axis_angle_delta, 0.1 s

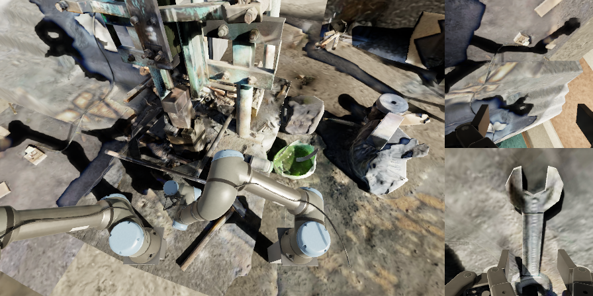R 340 296 266, 27 14 -95, -48 88 -1, 52. L -156 1112 810, 72 41 -56, -21 90 39, 88. Camera -125 -23 1502, 55 1 -84, 1 -100 -1

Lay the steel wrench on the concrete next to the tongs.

right position: 0.1 0.1 -0.3; rotation: -0.10 -0.77 0.63 0.2; gripper: 4.7
left position: 0.0 0.0 0.0
